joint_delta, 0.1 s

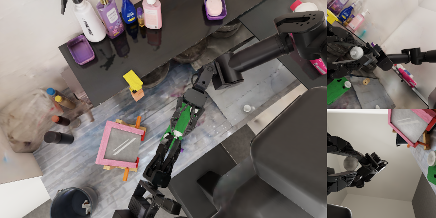R joints -63 -39 112 -90 128 43 -47, 214 73 278, -50 87 0, -86 -50 -9, 36. L joints 47 37 5 -111 -25 -57 -9, 199 102 275, 50 -87 0, -61 -35 -71, 35. Camera 188 155 950, 18 -12 -98, -56 -83 0

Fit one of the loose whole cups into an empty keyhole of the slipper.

R500500500500500500500464 L505502506504501492502501
